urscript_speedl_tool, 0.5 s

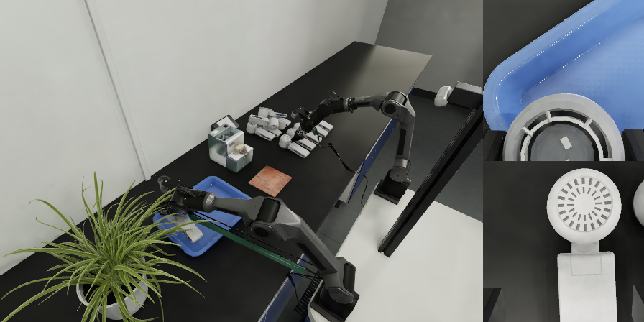R 275 739 1071, -40 87 30, 62 1 79, 56. L -238 756 617, -32 83 45, 93 20 29, 57. Camera 842, 0 64 77, 100 0 0

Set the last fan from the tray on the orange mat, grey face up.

speedl(in_tool([0.006, -0.006, -0.026, 0.00, 0.00, 0.00]), a=5) # right
rq_move(106) # right
speedl(in_tool([-0.001, -0.001, 0.001, 0.00, 0.00, 0.00]), a=5) # left
rq_move(214) # left
